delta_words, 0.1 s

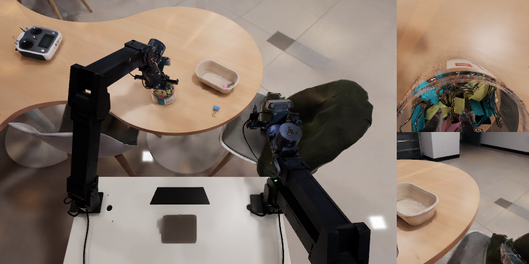R 256 671 477, -4 15 99, 100 0 4, 87. L -132 780 636, 15 97 19, 96 -10 -25, 16. Camera 826, 2 87 49, 100 -3 0

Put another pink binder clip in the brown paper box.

R right 0 open 1 L down 5 away 3 tipaway 0 close 1
